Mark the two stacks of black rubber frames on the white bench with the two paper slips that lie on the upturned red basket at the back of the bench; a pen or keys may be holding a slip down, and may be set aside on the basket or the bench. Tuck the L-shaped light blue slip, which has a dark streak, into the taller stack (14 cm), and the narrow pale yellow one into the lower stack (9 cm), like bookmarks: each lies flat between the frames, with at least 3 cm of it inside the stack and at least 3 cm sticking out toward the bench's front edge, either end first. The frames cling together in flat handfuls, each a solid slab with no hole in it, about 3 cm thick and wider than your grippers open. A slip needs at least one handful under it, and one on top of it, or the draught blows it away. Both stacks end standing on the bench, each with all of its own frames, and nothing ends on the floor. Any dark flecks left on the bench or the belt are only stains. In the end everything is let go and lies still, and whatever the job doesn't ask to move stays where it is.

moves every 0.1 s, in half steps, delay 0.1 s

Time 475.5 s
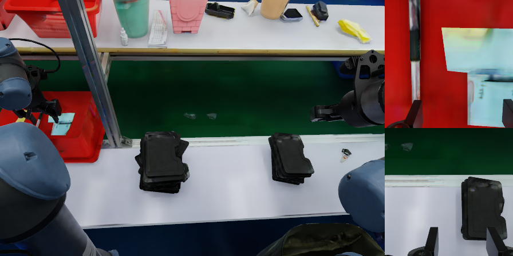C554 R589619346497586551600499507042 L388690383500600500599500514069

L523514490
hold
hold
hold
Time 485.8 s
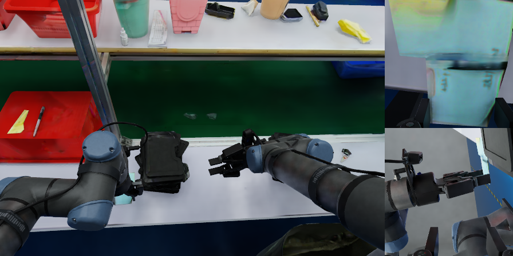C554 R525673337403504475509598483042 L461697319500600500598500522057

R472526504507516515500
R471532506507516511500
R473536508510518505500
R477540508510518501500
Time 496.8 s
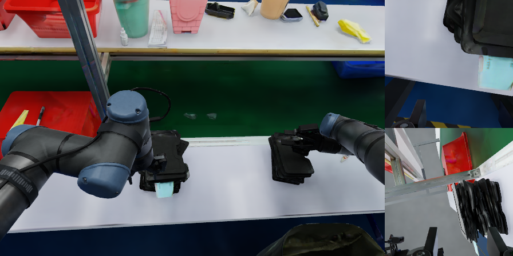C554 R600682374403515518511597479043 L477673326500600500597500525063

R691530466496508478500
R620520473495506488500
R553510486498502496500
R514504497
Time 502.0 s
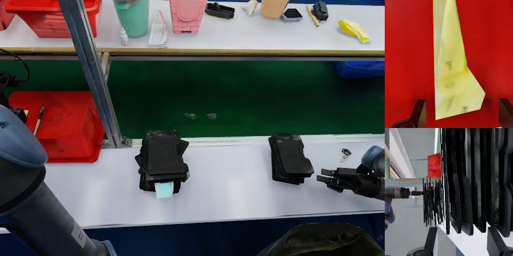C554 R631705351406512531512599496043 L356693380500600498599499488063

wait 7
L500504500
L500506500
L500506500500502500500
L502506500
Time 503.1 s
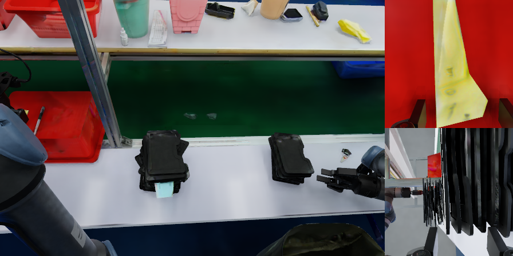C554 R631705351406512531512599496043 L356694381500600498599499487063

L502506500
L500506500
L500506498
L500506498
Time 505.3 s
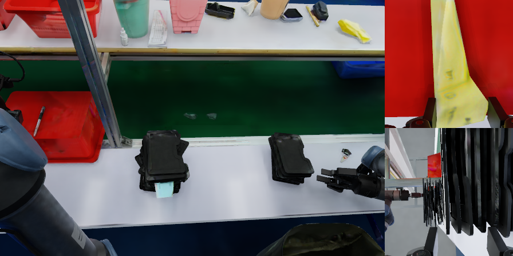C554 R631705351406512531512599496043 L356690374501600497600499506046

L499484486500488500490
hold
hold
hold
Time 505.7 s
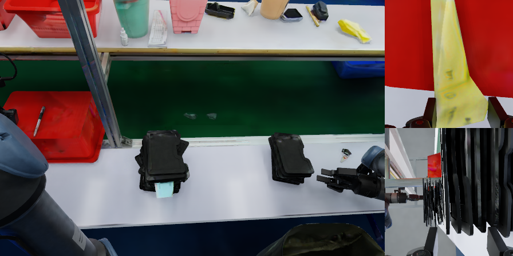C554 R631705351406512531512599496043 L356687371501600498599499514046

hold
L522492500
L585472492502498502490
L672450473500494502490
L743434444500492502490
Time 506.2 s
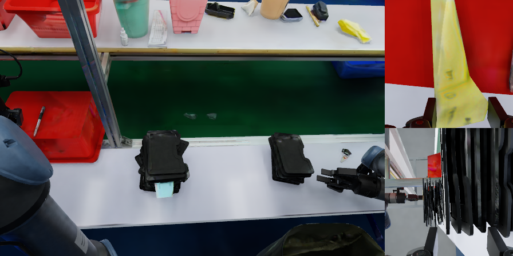C554 R631705351406512531512599496043 L365685371501600498599499515046

L777436410500490500490
L782448376502490502490
L758468353502490500490
L714486347502490502490
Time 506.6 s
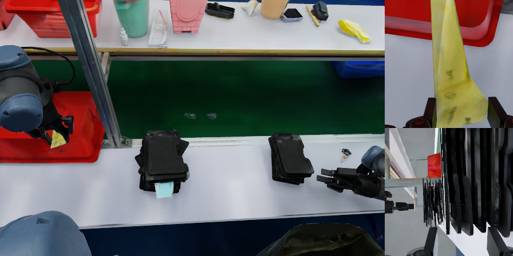C554 R631705351406512531512599496043 L414674353500600498598500521046

L656498365500492500490
L595502409
L539502457
L509502489
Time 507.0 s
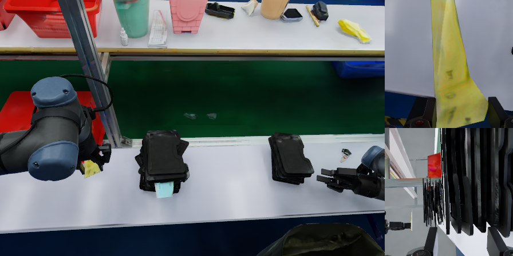C554 R631705351406512531512599496043 L440673332500600498597501525046

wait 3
L508498507
L526494528
L560488561502504500490
L598488589502506500490
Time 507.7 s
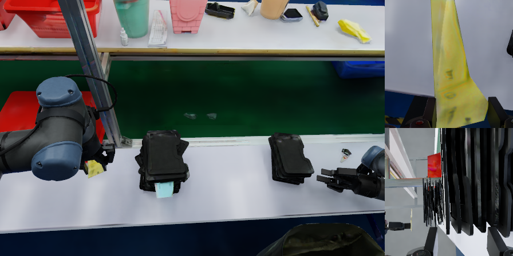C554 R631705351406512531512599496043 L444673334500600498597501525046

L641492607502508500490
L686504614500508500490
L733520607500510500490
L774542588500510500490
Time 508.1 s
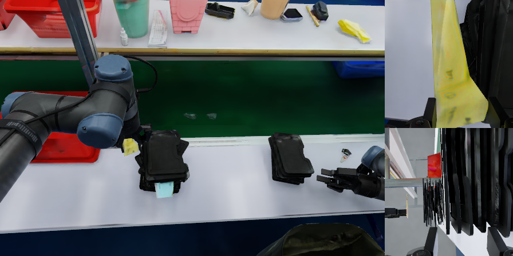C554 R631705351406512531512599496043 L466672350500600499598500521046

L809562555502510500490
L705548523500506500490
L713558494500506500490
L739576468500508500490
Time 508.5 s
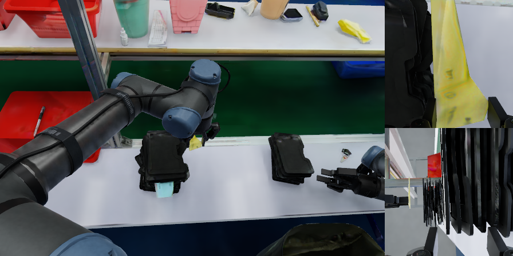C554 R631705351406512531512599496043 L517681362500600499599501515046

L713566468502508500490
L691572446500506500490
L692578424500506500490
L735600393500508500490
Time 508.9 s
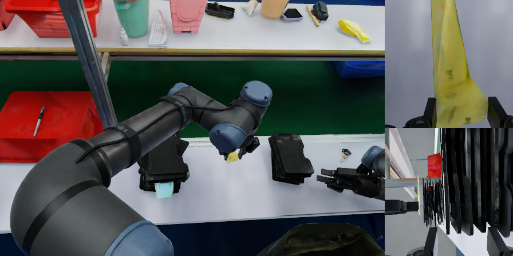C554 R631705351406512531512599496043 L555694355500600500599500511046

L672580404
L605552436
L544524471
L511508493
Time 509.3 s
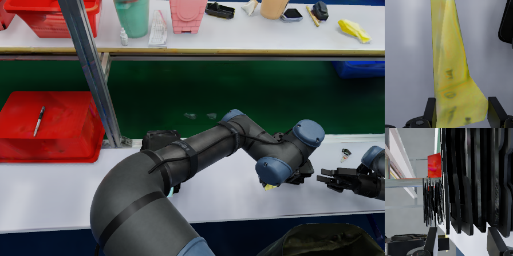C554 R631705351406512531512599496043 L584707340500600500600501508046

hold
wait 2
R490500503
R480500505
R471500508
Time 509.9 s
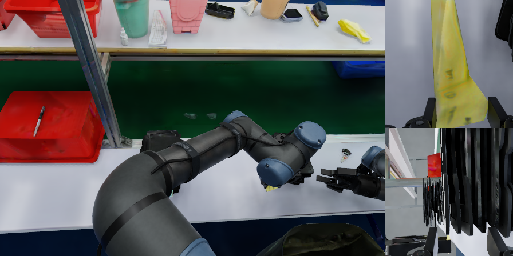C554 R630705351406512531512599496043 L585707339500600500600500508046

R473500508
R483500507
R486500505
R484500505
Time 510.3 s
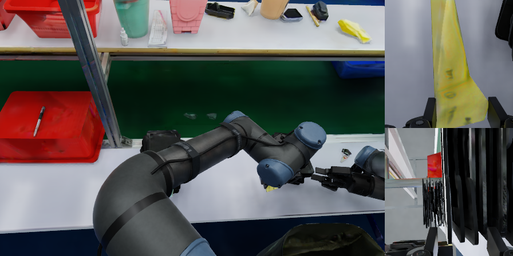C554 R626705352406512531512599496043 L585707339500600500600500508046

R479500507
R488500505500500500460
R496500502500500500460
R500498500500500500460
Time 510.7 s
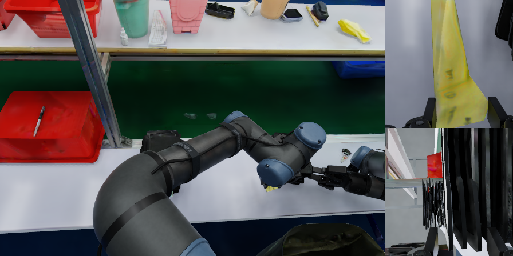C554 R623705353406512531512599496035 L585707339500600500600500508046

R500498500500500500474
R500500500500500500474
R500500500500500500475
hold
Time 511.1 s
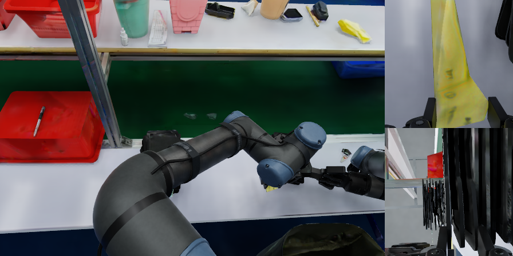C554 R623705353406512531512599496026 L585707339500600500600500508046

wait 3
R500490500
R500480500
R504462504503500510490
R510450507507500519490
R510464507507502517490
R504488502504502506490
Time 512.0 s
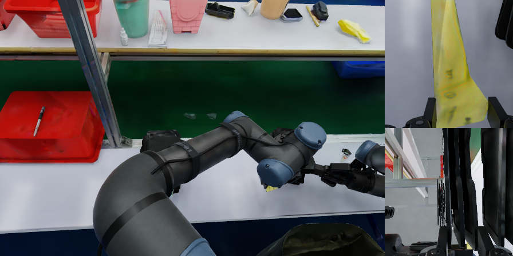C554 R624698353405505531505600498026 L585708339500600500600500508046

hold
hold
hold
hold
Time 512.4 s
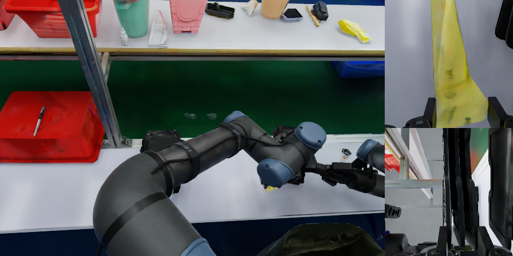C554 R624697354405503531503600499026 L585708339500600500600500508046

L516498503
L552498508
L593500513
L616504511
L608506504
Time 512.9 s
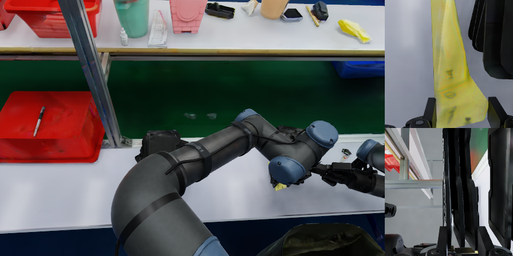C554 R624697354405503532503600499026 L596708341500600500600500508046

L576504498
L536502499
L508500501
hold
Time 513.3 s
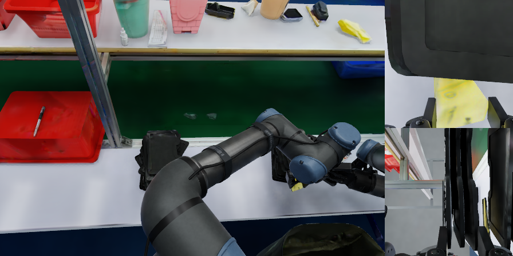C554 R624697354405503532503600499026 L608708341499600500600501508046

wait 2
R500510500496498494490 L500504500
R500522500493498485490 L500508502
R500526500495498486490 L500510502
R500522500498500494490 L500510500
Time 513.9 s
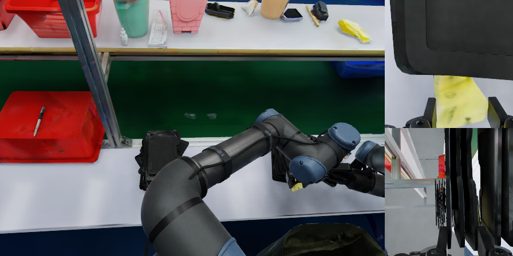C554 R624700354405509531508600497026 L608709341500600500600500508046

R500518500 L498506500
R500516500
R500512502 L500502500500500498521
R500510502 L500500502500500498521
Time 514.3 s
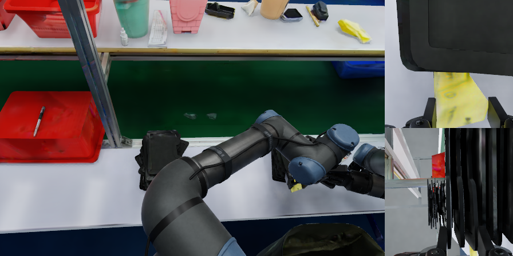C554 R624703353405510530509599496026 L608710341499600500600501508046

R500510502 L500498502500500498521
R500508502 L500496502500500500515
R500504500500500500518 L500494502
R500502500500500500518 L500496500
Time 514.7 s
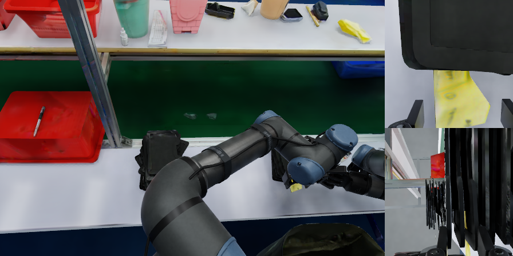C554 R624705353405510530509599496026 L608710341500600500600500508067

R500502500500500500518
R500502500500500500511
R500500502
hold
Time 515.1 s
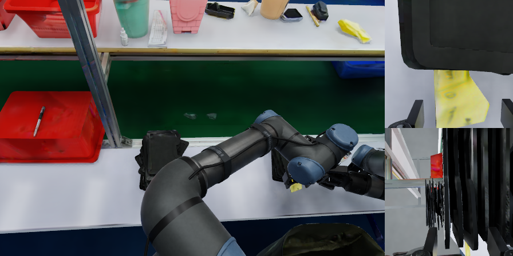C554 R624705354405510530509599496044 L608710341500600500600500508067

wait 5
R510500497 L500492500
R521500493 L500484498
R525500490 L500474496
R523500492 L502468494
R517500493 L502472494
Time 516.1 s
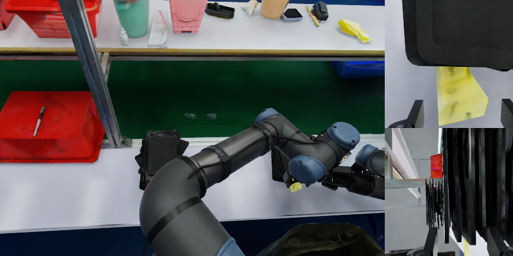C554 R627705353405510530509599496043 L608707341500600500600500508067

R517500493 L502472494
R515500493 L502472494
R517500493 L503470492
R510502495 L503478492
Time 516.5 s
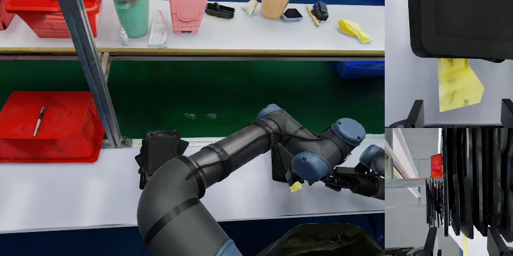C554 R630705352405510530509599496043 L608702340500600500600500508067

R533470488500500500517 L503448484500500500522
R556436480500500500517 L504418474500500500522
R547442483500500498517 L504430478500500500521
R519474491 L503472490500500500508
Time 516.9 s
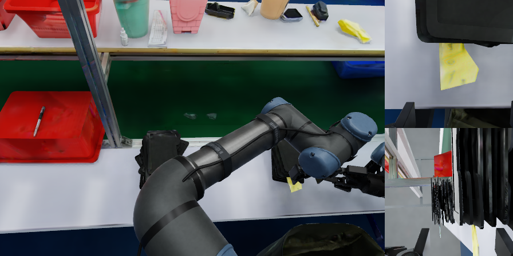C554 R637699350405510531509599496058 L608692337500600500600500508084

hold
hold
hold
hold
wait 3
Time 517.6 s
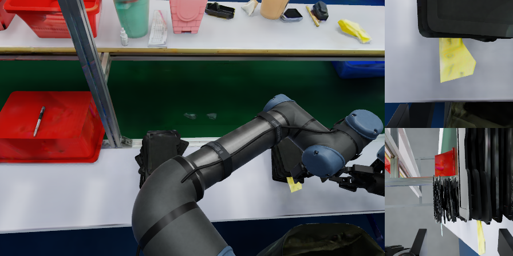C554 R638697349405511530510599496060 L609690336500600500600500508088

hold
hold
hold
hold
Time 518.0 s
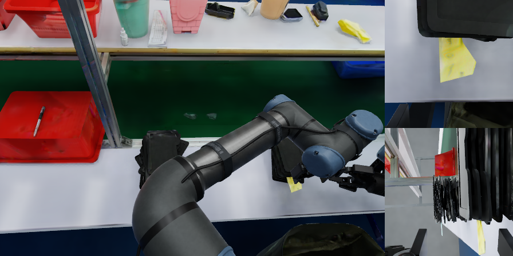C554 R638697349405511530510599496060 L609690336500600500600500508088

hold
hold
hold
hold
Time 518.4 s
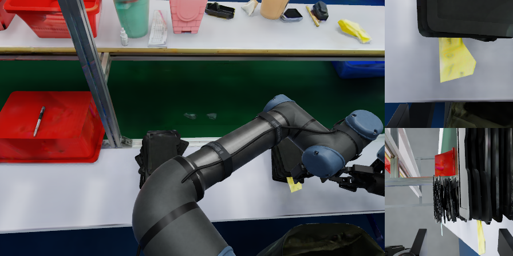C554 R638697349405511530510599496060 L609690336500600500600500508088

hold
hold
hold
hold
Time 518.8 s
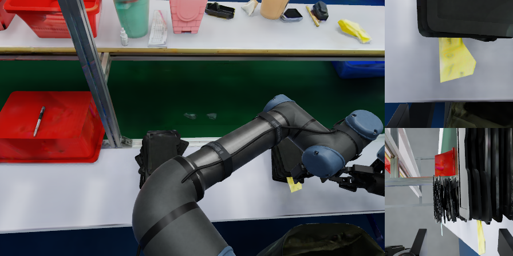C554 R638697349405511530510599496060 L609690336500600500600500508088

done
